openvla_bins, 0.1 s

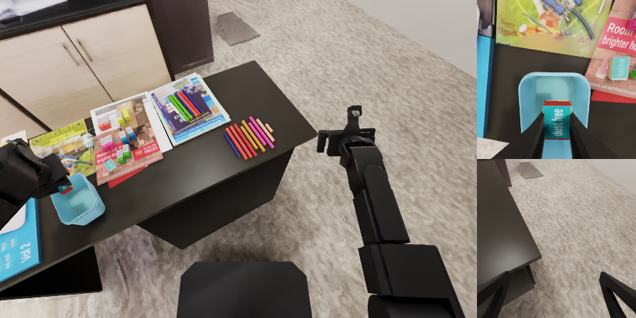R 302 -78 642, 10 -46 88, 99 -2 -13, 99. L -462 68 555, -14 35 93, 75 -57 33, 25. Base. Camera 615, 0 -50 -87

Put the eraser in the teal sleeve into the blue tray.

128 128 128 128 128 128 252 127 126 131 131 129 133 31 128 128 128
